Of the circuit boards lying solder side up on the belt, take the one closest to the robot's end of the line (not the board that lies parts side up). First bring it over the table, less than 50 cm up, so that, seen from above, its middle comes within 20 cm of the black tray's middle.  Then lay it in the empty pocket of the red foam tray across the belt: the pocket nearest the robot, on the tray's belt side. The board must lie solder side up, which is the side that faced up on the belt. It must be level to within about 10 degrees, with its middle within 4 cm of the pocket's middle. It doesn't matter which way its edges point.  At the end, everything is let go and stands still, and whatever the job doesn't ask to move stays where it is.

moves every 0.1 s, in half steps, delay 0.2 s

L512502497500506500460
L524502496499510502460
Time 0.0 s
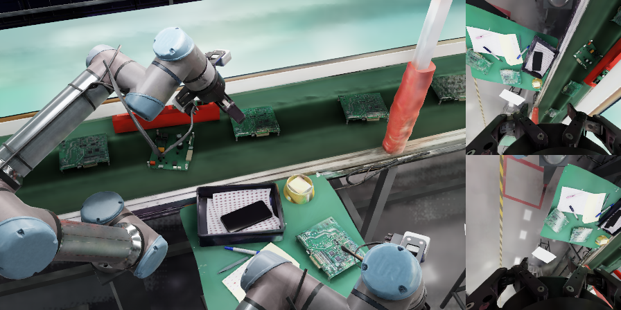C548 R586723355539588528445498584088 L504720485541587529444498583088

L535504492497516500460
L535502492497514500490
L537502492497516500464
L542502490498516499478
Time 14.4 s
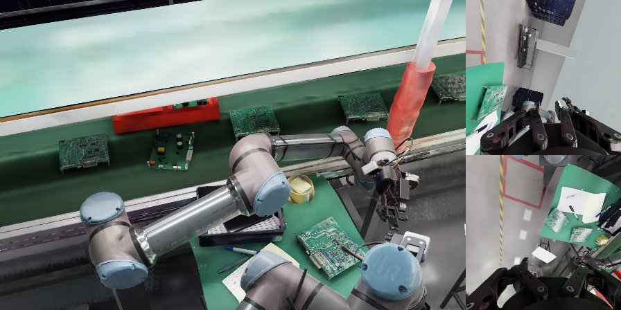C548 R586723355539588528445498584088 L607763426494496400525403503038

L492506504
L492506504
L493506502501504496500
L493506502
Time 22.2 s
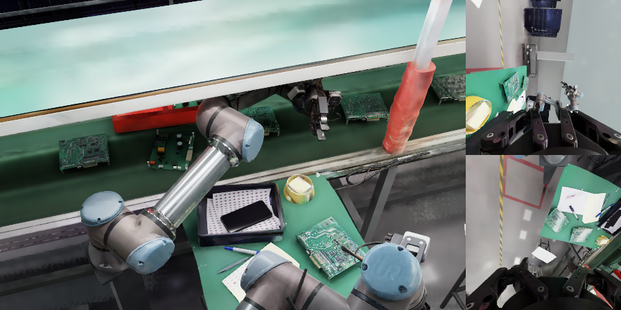C548 R586723355539588528445498584088 L570766510507504400508400497038

L472496539503496500500
L472496539
L472496539503496500500
L472496539
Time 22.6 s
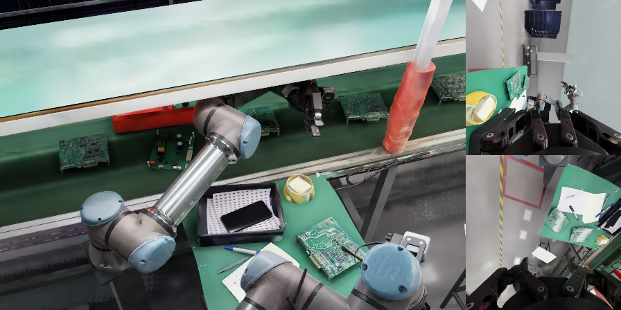C548 R586723355539588528445498584088 L567767515509504400507400496038

L470496537501496498500
L470498537
L470498537501496498500
L470496537
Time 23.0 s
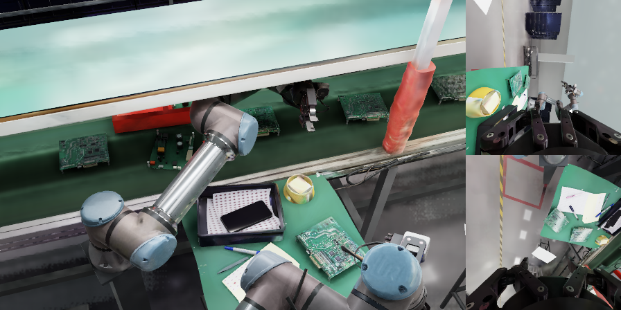C548 R586723355539588528445498584088 L563767520510505401507400495038

L469496539502496497500
L469496539
L470496537
L468496536503496500500
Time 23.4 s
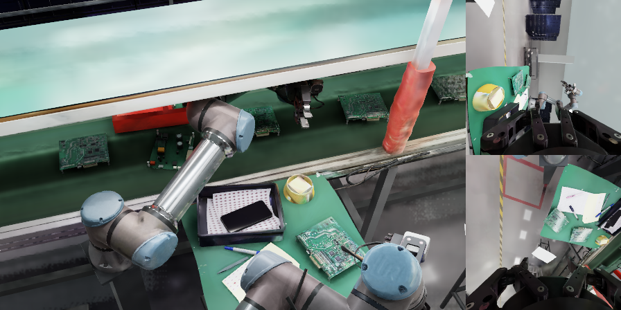C548 R586723355539588528445498584088 L560767524511506401506400495038

L468498536
L468500536503496500500
L467500535
L467500535501496498500
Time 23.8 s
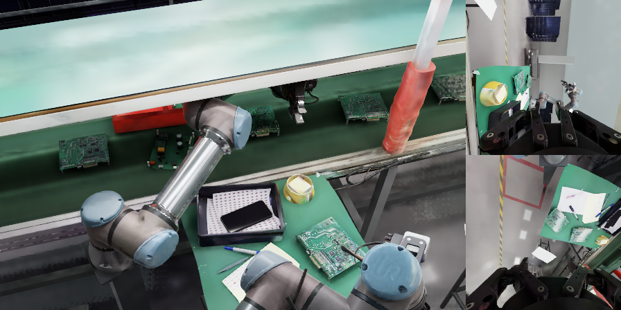C548 R586723355539588528445498584088 L556766529513507401506400494038

L467500535
L467500535501496498500
L467498535
L467498535501496498500
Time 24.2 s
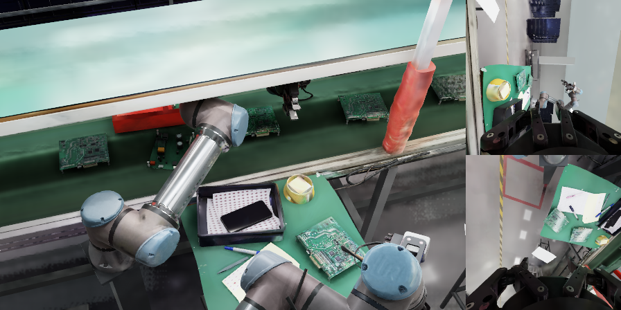C548 R586723355539588528445498584088 L552767533514507401505400494038

L467498535
L465498534503496500500
L465498534
L465500534502496501500
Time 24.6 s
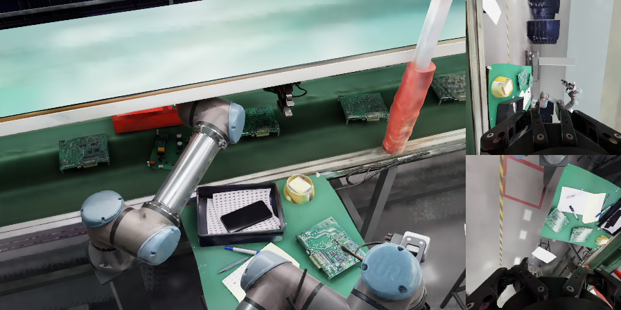C548 R586723355539588528445498584088 L548767537516508402505400493038

L465500534500494500500
L465500534
L467500532
L465498531501496498500
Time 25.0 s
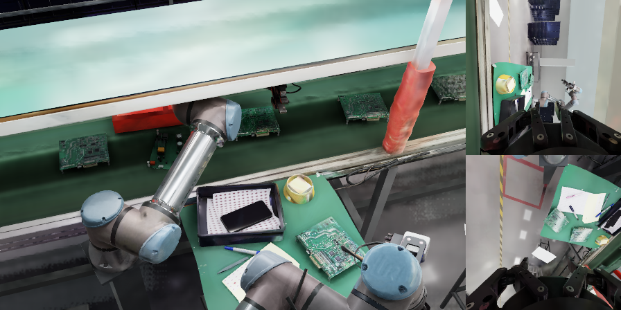C548 R586723355539588528445498584088 L543767541517508402505400493038

L465496531
L464496532503496500500
L462496531
L462498531503496500500
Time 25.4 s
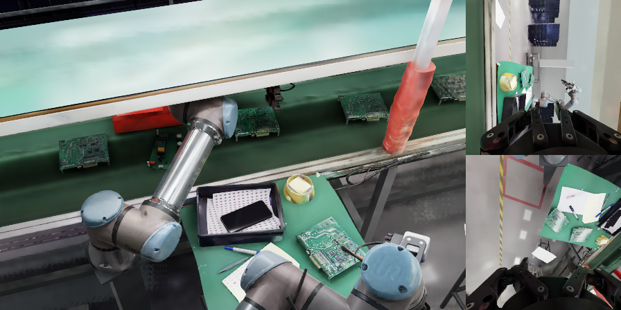C548 R586723355539588528445498584088 L539767545519508402505400492038

L462498531
L462498531503494500500
L463498530
L463498530
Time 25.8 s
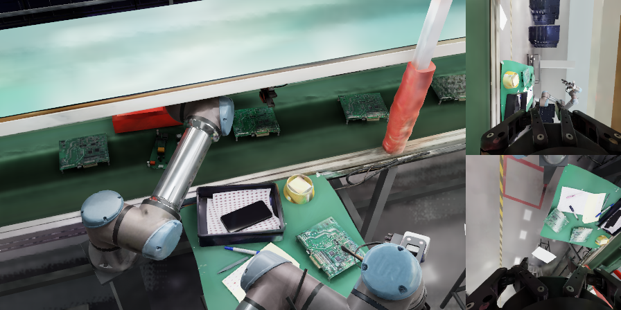C548 R586723355539588528445498584088 L535767549520509403505400491038

L463498530500496500500
L462496528501496498500
L461496530501496498500
L461496530501494498500
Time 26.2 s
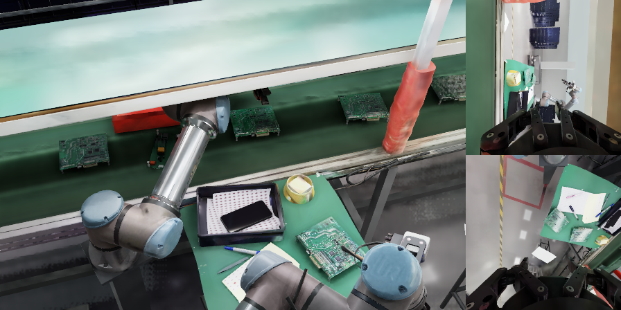C548 R586723355539588528445498584088 L530767553522510403505401491038

L461496530
L461496530
L462496528502496501500
L460496527502496501500
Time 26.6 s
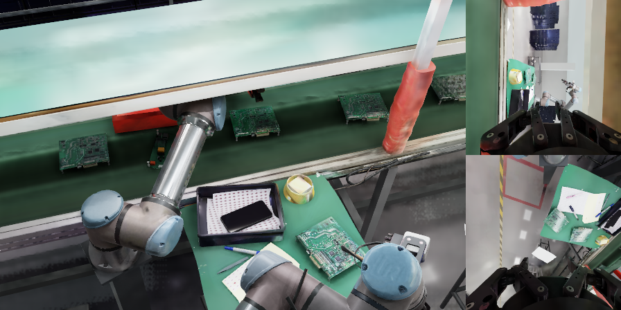C548 R586723355539588528445498584088 L525768556524510403504401491038

L460498527
L460500527502494501500
L459500526
L459500526
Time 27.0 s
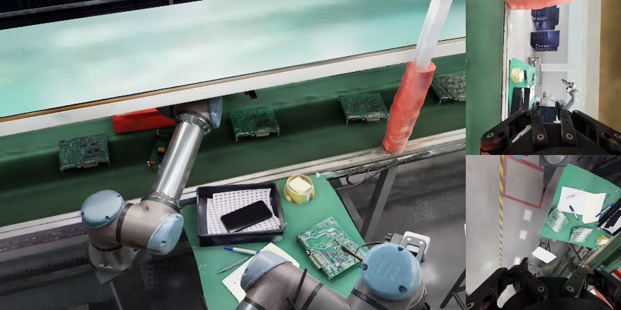C548 R586723355539588528445498584088 L520767560526511404505401490038

L459498526501494498500
L459498526
L460498524
L460496524503496500500
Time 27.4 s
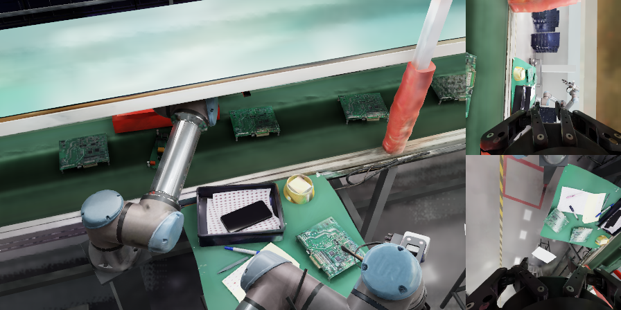C548 R586723355539588528445498584088 L515768563528511405505401490038

L460496524502496501500
L458496523502494501500
L458498523
L458498523500494500500
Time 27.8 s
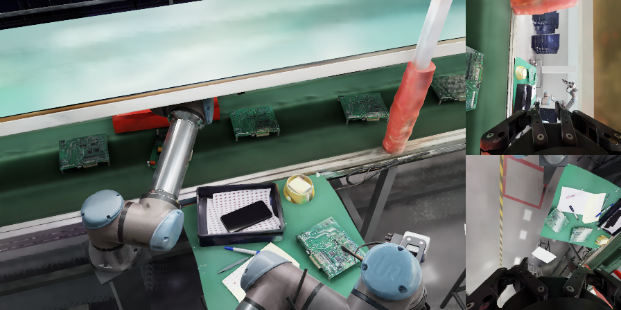C548 R586723355539588528445498584088 L510768566529512405505401489038

L458496523
L457496525501494498500
L458496523
L457496522
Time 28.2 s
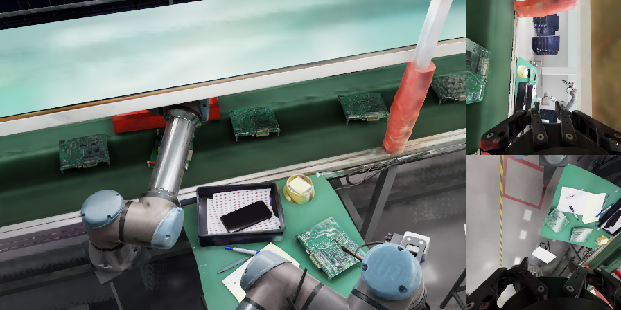C548 R586723355539588528445498584088 L505768569531512406505401489038

L457496522503494500500
L457498522
L457498522
L455498521502494501500
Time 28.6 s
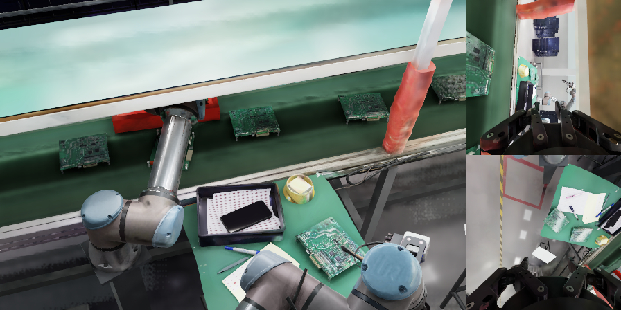C548 R586723355539588528445498584088 L500768572533512407505401489038

L455498521
L455498521
L457498519500494500500
L457498519
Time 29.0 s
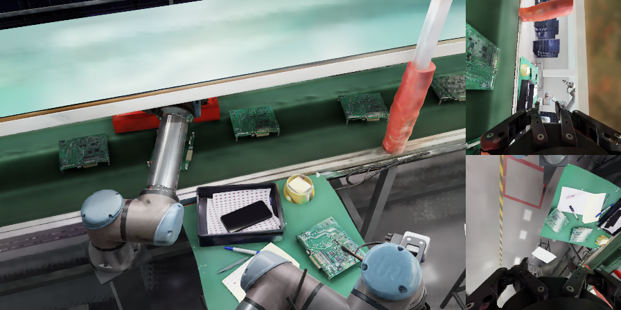C548 R586723355539588528445498584088 L495768574535513407505401488038

L457500519500494500500
L455500518
L455500518502494501500
L455500518
